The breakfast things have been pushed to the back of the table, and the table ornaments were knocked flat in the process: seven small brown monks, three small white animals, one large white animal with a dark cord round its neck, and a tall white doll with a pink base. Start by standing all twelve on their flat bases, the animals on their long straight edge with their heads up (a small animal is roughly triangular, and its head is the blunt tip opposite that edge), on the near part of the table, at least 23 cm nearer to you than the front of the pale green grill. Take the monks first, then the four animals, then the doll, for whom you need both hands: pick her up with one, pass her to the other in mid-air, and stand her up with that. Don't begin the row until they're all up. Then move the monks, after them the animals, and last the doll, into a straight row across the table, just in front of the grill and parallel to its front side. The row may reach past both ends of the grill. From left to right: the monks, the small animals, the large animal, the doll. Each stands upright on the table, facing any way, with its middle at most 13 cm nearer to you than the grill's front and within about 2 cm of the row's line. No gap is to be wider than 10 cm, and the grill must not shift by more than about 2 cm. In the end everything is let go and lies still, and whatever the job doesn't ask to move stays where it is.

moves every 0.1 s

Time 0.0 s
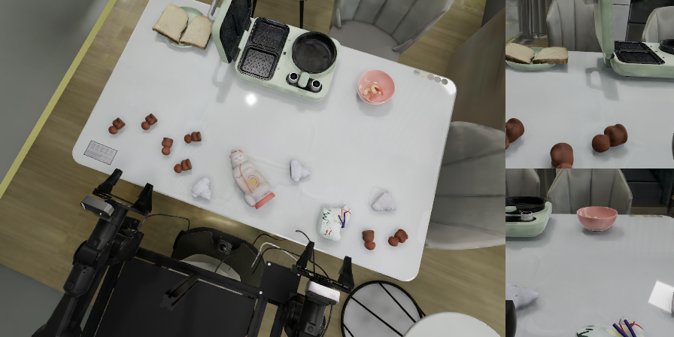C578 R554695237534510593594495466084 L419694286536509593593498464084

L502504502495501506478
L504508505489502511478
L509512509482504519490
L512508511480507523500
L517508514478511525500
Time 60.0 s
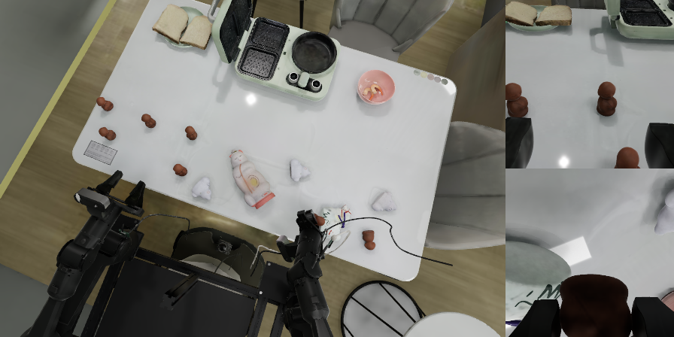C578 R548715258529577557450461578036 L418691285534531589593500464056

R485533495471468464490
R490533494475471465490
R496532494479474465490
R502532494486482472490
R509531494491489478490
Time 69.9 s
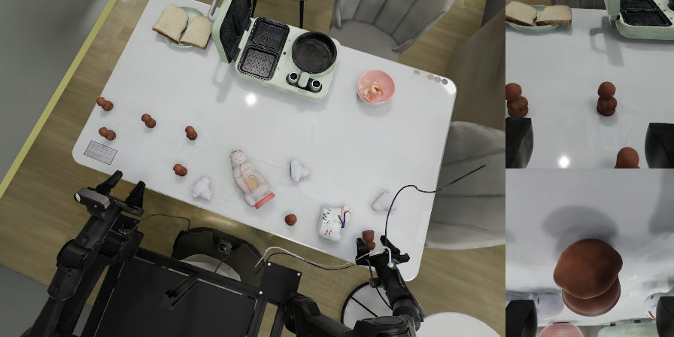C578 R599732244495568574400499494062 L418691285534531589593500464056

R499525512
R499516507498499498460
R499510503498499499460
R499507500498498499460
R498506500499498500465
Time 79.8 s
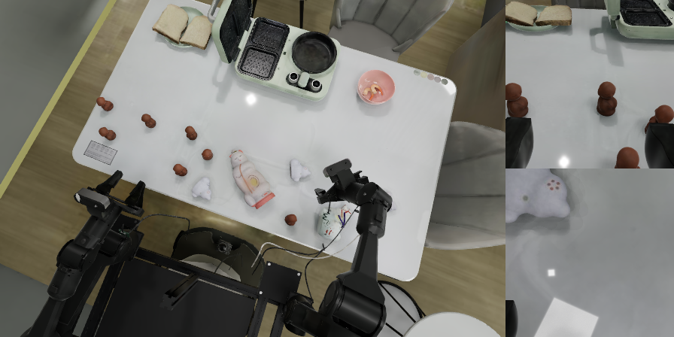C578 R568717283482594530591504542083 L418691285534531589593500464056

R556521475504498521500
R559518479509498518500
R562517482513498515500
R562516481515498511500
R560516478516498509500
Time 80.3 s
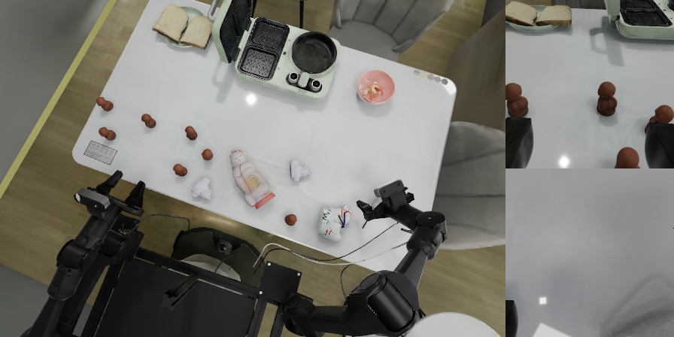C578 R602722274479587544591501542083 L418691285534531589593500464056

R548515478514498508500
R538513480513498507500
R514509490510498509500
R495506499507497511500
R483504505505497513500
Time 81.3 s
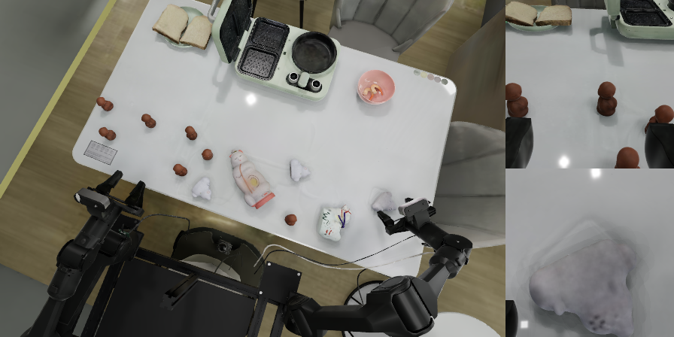C578 R617727268478582553590497543083 L418691285534531589593500464056

R491498501502499506500
R494499500501499503500
R496500499
R498501499
hold
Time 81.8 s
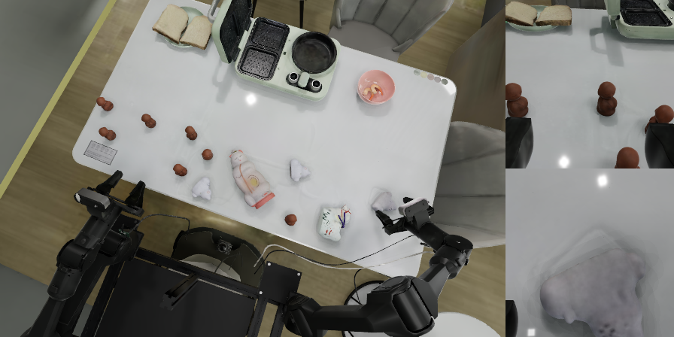C578 R615726268474580555590500543083 L418691285534531589593500464056

hold
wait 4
R498508502500496501500
R496516505500493501500
R495523508500494501500
R495525512500496499500
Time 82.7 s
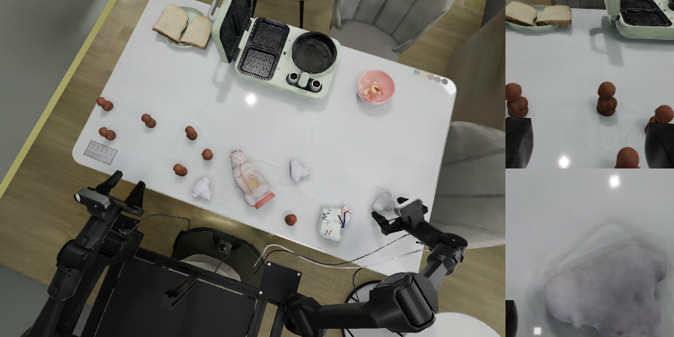C578 R613731268469579553588502547083 L418691285534531589593500464056

R497521513
R498517512
R498510508500500499460
R499505505500500499460
R499503503500500500460
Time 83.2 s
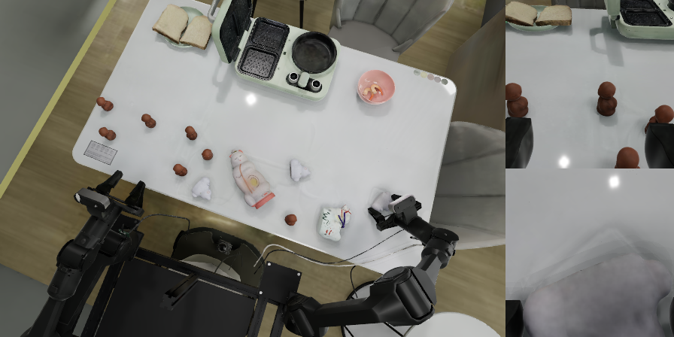C578 R613737271469579553587501549076 L418691285534531589593500464056

R499503502500499499460
R499502502500499499460
R499492502
R500482502
R500483502
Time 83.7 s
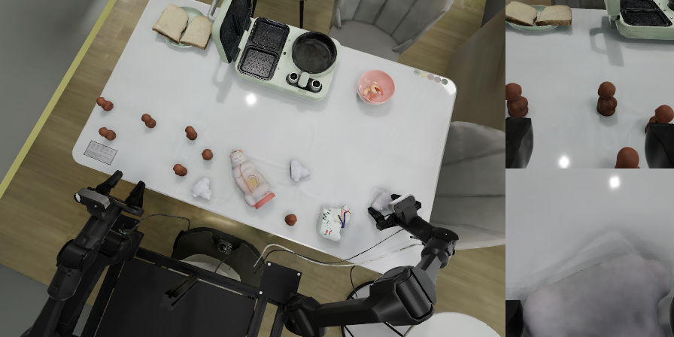C578 R612736272469579553587502549076 L418691285534531589593500464056

R500485502
R501488501
R501489501
R501491501
R501495501
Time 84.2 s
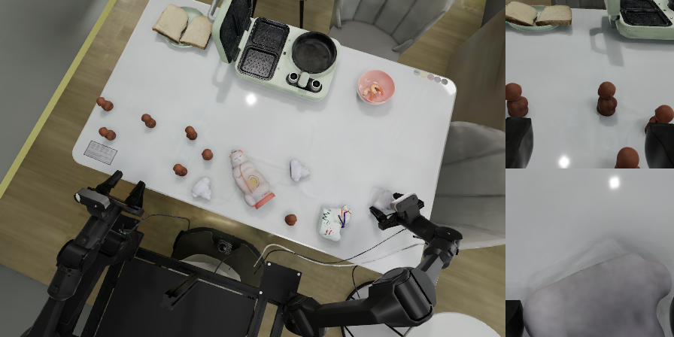C578 R612733272469579553587501549076 L418691285534531589593500464056

hold
hold
hold
R499488500498500498490
R499475499496499497490
R502473496486496488490
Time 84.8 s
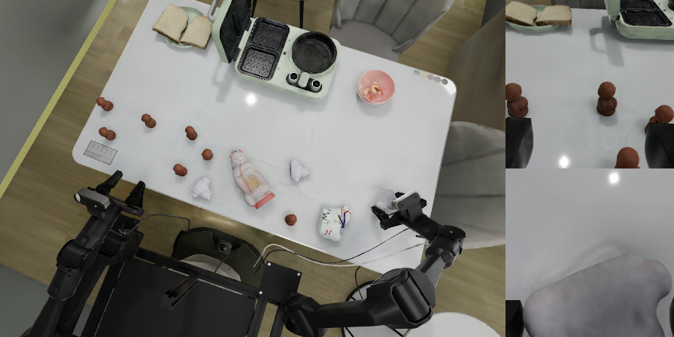C578 R612730272470581551587500550076 L418691285534531589593500464056

R507478493478494480490
R514486488471494472490
R519490486468495468490
R524492484468497464490
R529493483469497461490
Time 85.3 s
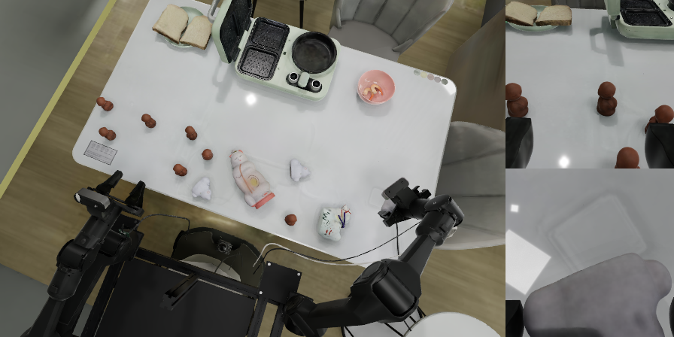C578 R615722268501600510579493561076 L418691285534531589593500464056

R532493486470496458490
R534492490471493457490
R533494493472490457490
R533496496473487457490
R529503500475485461490
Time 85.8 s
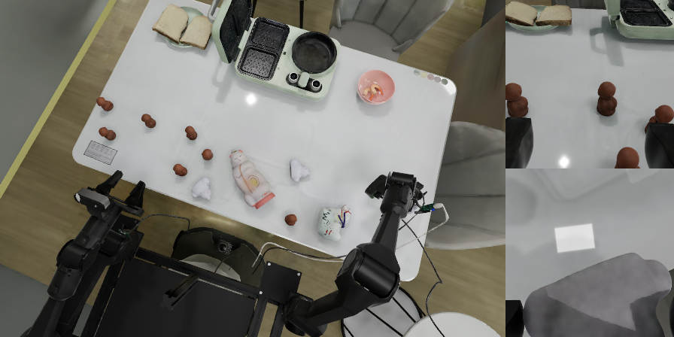C578 R621720264549583475567482572076 L418691285534531589593500464056

R526505504478483465490
R521511507484484473490
R518516509489486480490
R515518508492489487490
R513517506494491491490
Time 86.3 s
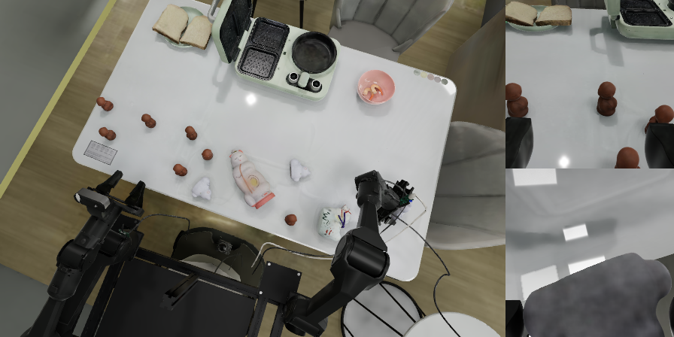C578 R623727265570565470555478581076 L418691285534531589593500464056

R512512504495492494490
R511509504495492494490
R510505503495492495514
R510503503495493496509
R506490502494493495507
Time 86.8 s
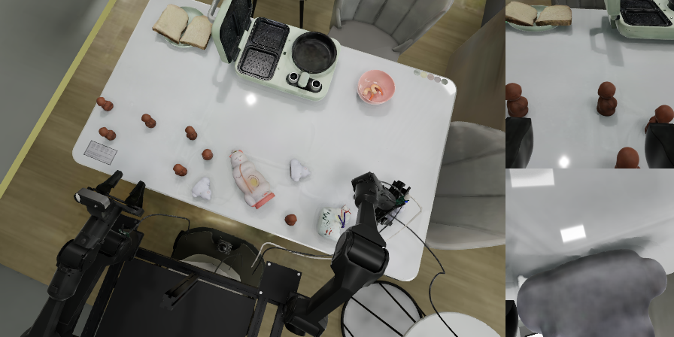C578 R624733265570565471554477581083 L418691285534531589593500464056

R502480501493494495500
R496474502494495495500
R491470502495496496500
R491474503498495498500
R492479504500493499500
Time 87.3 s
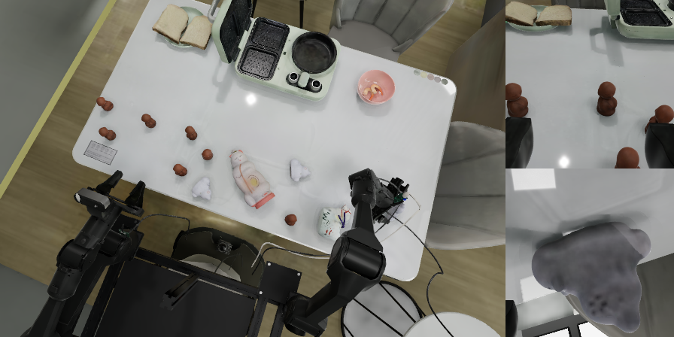C578 R618725267569567472555476580083 L418691285534531589593500464056

R499486502499493498500
R504492502497493496500
R508496502496492496500
R509496503495492495500
R510496503495493495500
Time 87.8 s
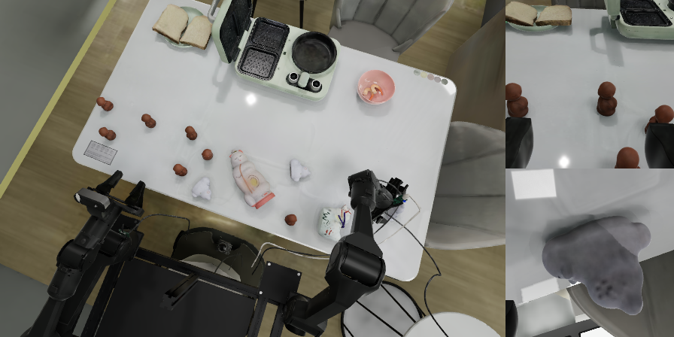C578 R616723266568568474555476580083 L418691285534531589593500464056

R510496503495493495500
R509496503496493495500
R508497502496495496500
R506497502497497497500
R503498501
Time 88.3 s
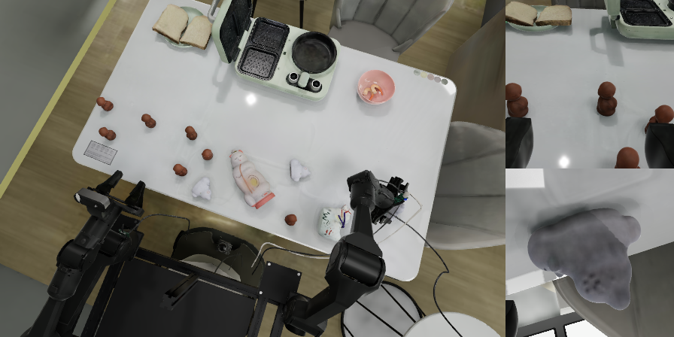C578 R618722267572565476549476584083 L418691285534531589593500464056

hold
hold
R491489502501499500500
R480479504501498500500
R469475502511506503500
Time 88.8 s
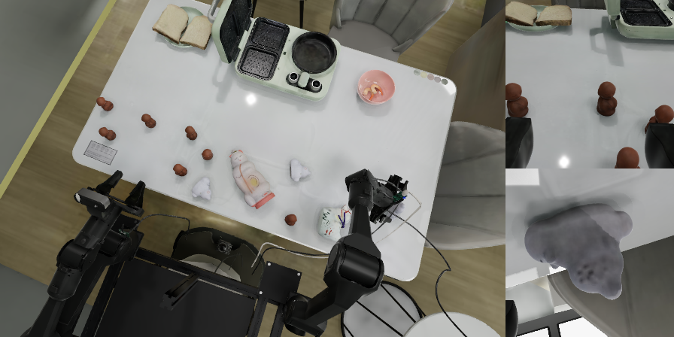C578 R615719269573565478547475585083 L418691285534531589593500464056

R461477500520514507500
R464489496529525511500
R471499494533533513500
R474507494533538514500
R476510495532540515500
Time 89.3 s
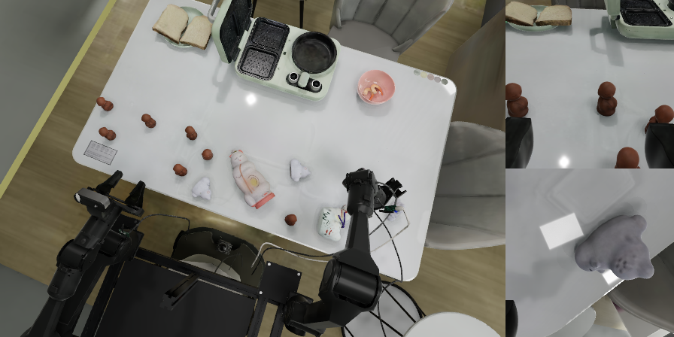C578 R602716268556581481576459550083 L418691285534531589593500464056

R476511496530542516500
R475511496529543516500
R474510499527544516500
R474509501526545517500
R473509502524546518500
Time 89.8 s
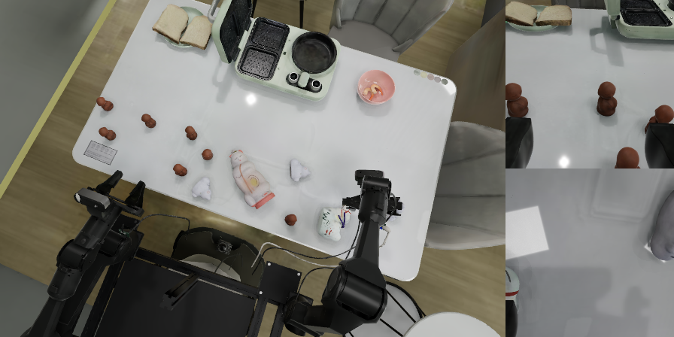C578 R594719265529595485594469484083 L418691285534531589593500464056

R473509503523546519500
R473507503520547519500
R474506503517547519500
R475505503515547519500
R475504502512547519500
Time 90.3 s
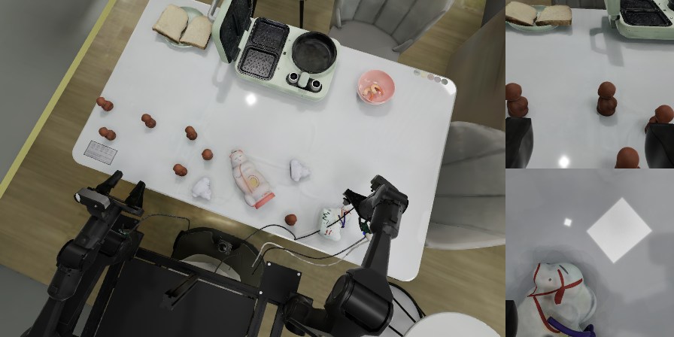C578 R585721262502600494569494428083 L418691285534531589593500464056

R478502502510541517500
R481501503508534515500
R486500506506522510500
R490500508505513507500
R492500509505508505500
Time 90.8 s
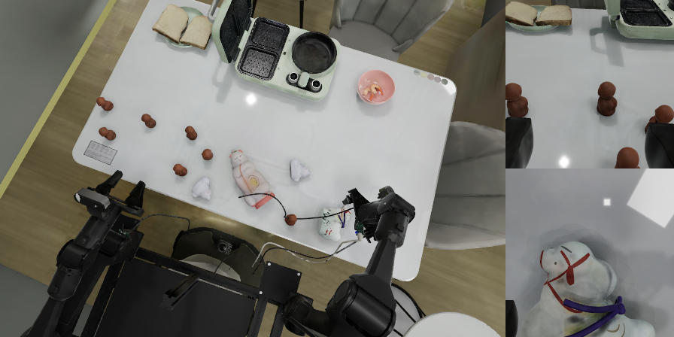C578 R582721260491600498544502410083 L418691285534531589593500464056

R493500509505506505500
R493500509505506504500
R494501509505506504500
R495501508505505503500
R497500507504503502500
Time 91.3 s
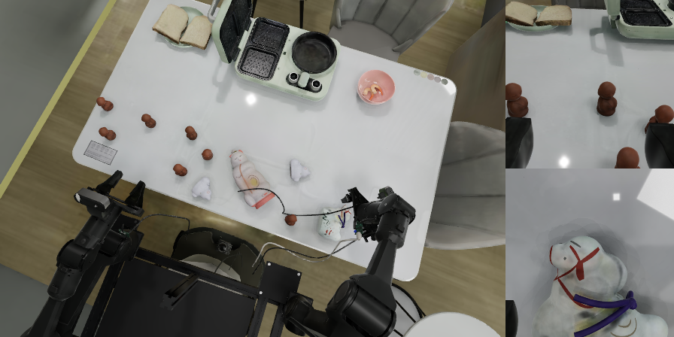C578 R580721261488599501540506409083 L418691285534531589593500464056

R499500505503502501500
R500500503
hold
hold
hold
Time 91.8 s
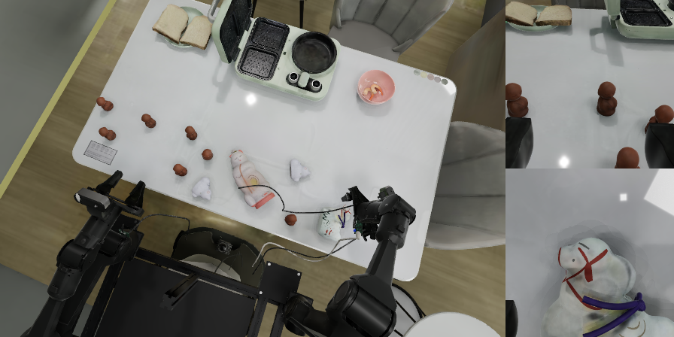C578 R580721262487599503539508408083 L418691285534531589593500464056

hold
R497507499497499502500
R494513498494498505500
R493525498493497505500
R491533499493497505500
R492532500496497504500
R493530500497498502500
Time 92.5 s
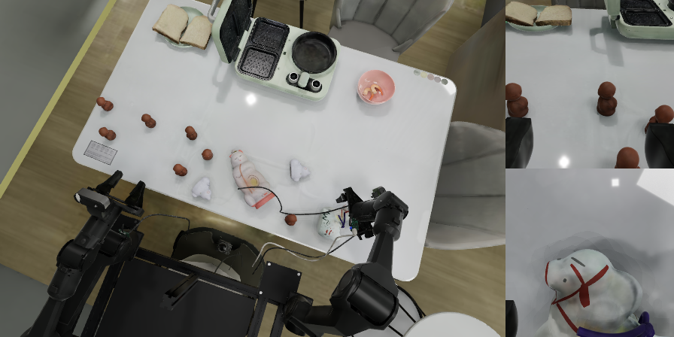C578 R579731262483598497539504408083 L418691285534531589593500464056

R494524500
R495521499
R496514499499498501460
R496508499499498501460
R496504499499498502460
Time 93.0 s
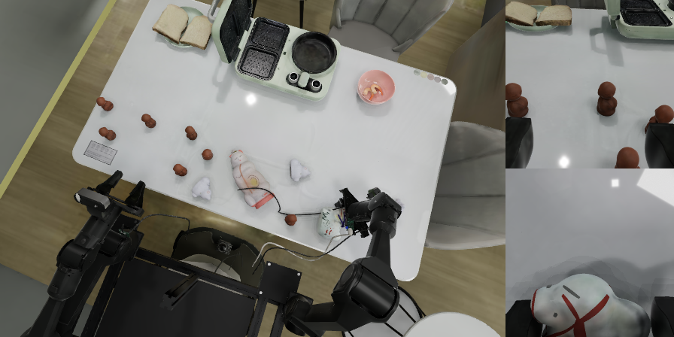C578 R578736262483598497539504408056 L418691285534531589593500464056

R496503499499498502460
R496504498499498502460
R496504498498498501460
R497494499499499501490
R499484500
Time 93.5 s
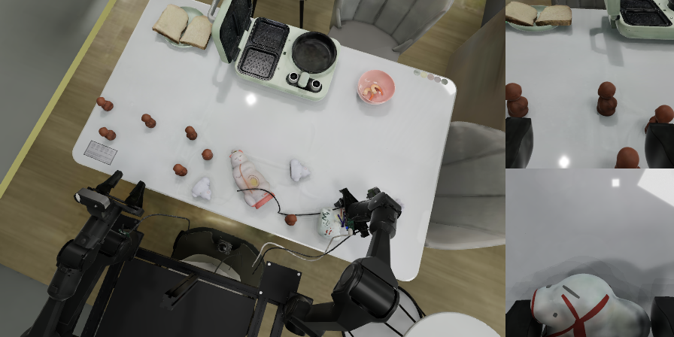C578 R578736262483598497540505409056 L418691285534531589593500464056

R499485499
R500487500
R501490501
R501491501
R501491501
